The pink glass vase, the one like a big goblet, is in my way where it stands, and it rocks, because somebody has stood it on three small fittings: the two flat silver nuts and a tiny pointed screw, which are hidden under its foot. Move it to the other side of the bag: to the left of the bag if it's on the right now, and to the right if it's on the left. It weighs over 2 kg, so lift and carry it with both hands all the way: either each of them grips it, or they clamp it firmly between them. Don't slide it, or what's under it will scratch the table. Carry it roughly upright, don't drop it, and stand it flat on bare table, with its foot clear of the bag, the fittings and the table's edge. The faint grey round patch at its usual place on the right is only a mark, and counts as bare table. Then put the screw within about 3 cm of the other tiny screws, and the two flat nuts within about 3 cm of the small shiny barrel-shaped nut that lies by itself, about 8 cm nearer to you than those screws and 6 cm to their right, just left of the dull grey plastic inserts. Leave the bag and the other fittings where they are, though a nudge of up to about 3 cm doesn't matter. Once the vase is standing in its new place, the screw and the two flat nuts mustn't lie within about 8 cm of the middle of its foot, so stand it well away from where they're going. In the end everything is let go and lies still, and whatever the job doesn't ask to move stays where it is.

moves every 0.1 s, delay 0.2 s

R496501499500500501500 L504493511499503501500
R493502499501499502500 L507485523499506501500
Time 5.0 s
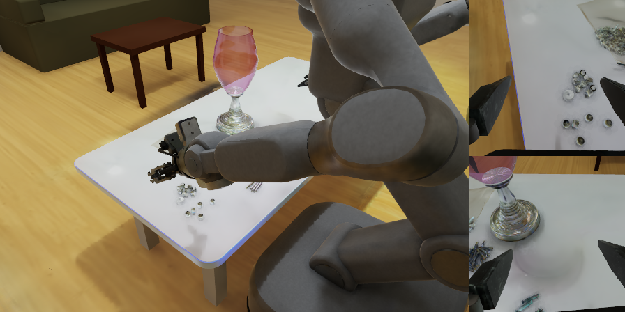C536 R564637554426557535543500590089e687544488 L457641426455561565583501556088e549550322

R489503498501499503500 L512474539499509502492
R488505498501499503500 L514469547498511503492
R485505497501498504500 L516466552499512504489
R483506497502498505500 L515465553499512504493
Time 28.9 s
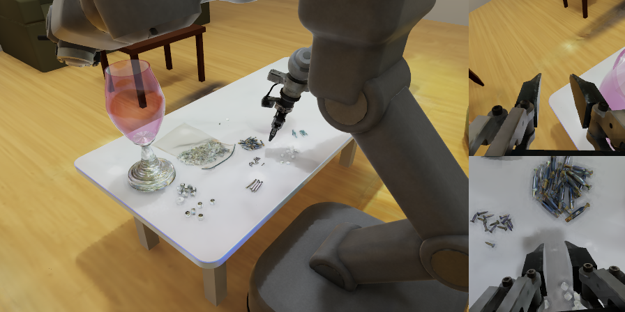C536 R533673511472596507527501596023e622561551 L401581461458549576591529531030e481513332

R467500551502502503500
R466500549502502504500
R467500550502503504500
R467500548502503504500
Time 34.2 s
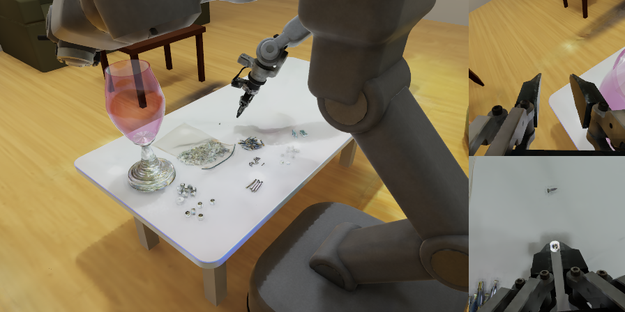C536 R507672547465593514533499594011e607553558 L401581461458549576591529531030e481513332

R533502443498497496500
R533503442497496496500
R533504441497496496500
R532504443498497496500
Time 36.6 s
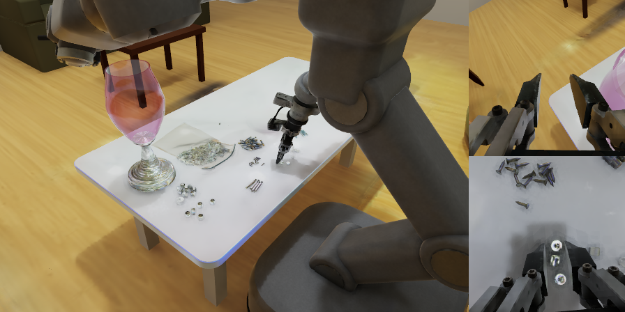C536 R540684490476597506526500597022e613570546 L401581461458549576591529531030e481513332

R469474537501508501500
R464480544502514502500
R465486542503518503500e499505496
R471493535503519502500e498511491
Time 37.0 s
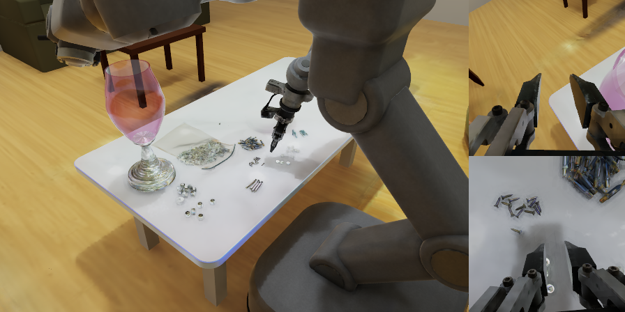C536 R533675498477597508533500594022e612567549 L401581461458549576591529531030e481513332

R476496528502519502500
R478498525502519502500
R479500524502519502500
R480500523502519502500
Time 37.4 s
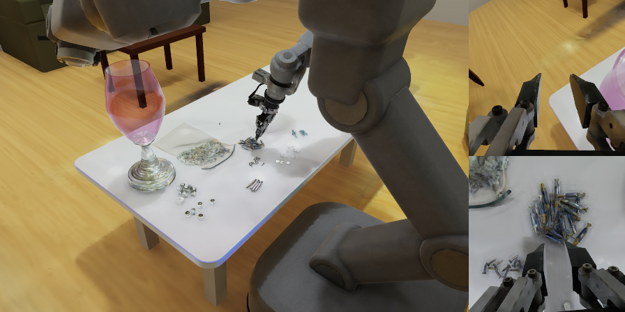C536 R524672511478596517554498584022e611569547 L401581461458549576591529531030e481513332

R481501524502519502500
R480501524502519502500
R481501524502519501500
R481500523502519501500
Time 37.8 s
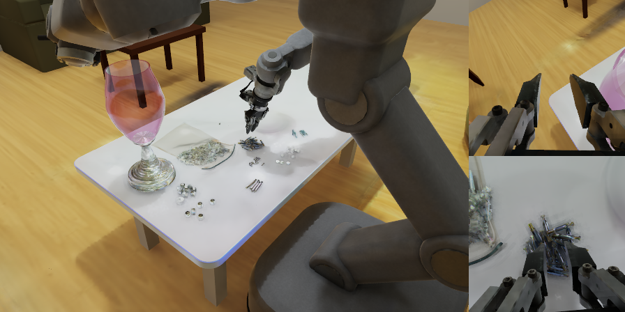C536 R515673521481595526577497564022e605574543 L401581461458549576591529531030e481513332

R480500524502519502500
R479499525502519502500
R480500525502519501500
R479500525502519502500
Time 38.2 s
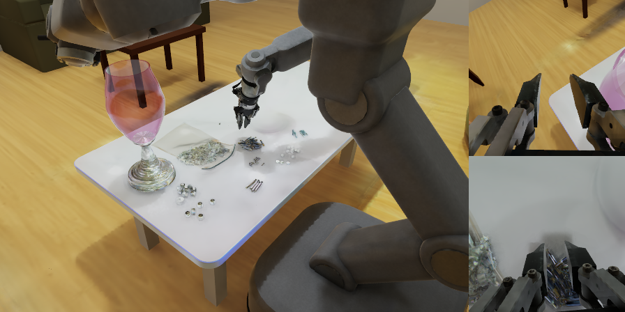C536 R509673530488594533591497541022e598577538 L401581461458549576591529531030e481513332

R479500526502519502500
R478501529502519501500
R475502531502519501500
R471506536502515501500e463492492
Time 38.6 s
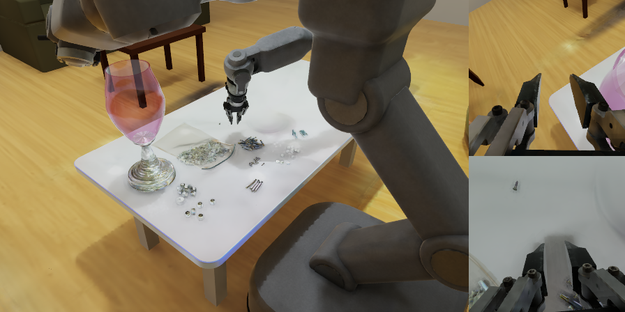C536 R501674539495593538599498516022e588579534 L401581461458549576591529531030e481513332

R468509541502511501500e460489492
R476510536502506500500
R486513523
R494509511
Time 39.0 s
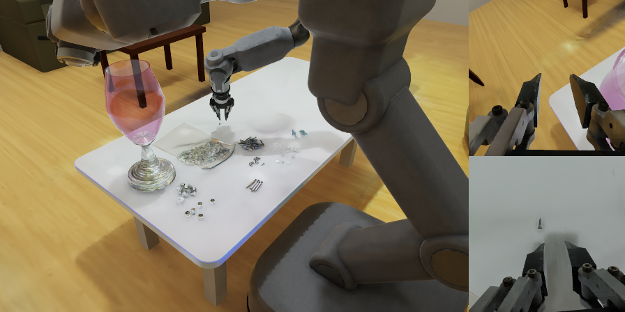C536 R490677552501592540600500498022e574577530 L401581461458549576591529531030e481513332

R499503505
R499499502
R498499502
R498499502
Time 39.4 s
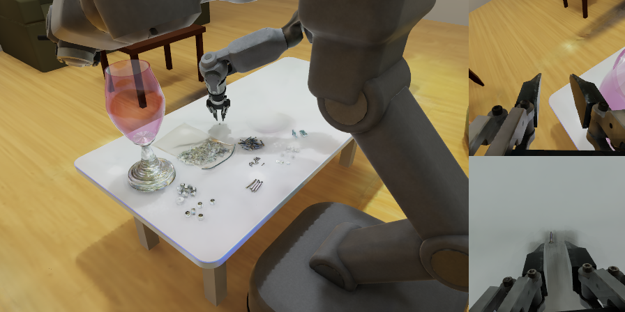C536 R488680556502592540600499496022e570576528 L401581461458549576591529531030e481513332

R499499501
hold
hold
hold
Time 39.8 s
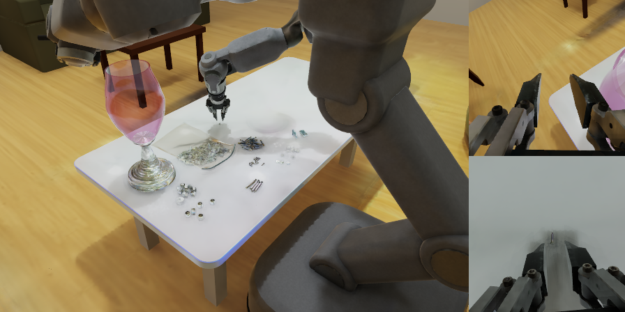C536 R488680556502592540600499496022e569576528 L401581461458549576591529531030e481513332

hold
R500504503
R500509504
R500512503
R499512501
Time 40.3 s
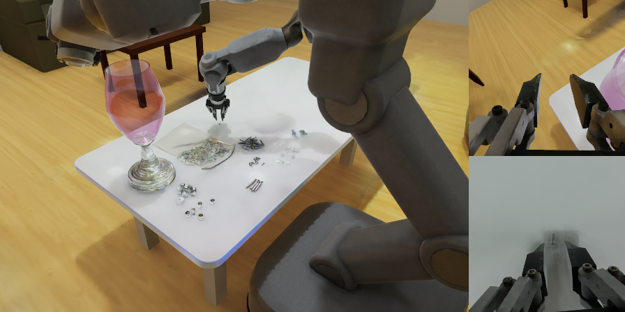C536 R487681557502592540600500496022e569576528 L401581461458549576591529531030e481513332

R500509501
R501506500
R500505500500500500483e497496503
R500506499500499500483e497496503
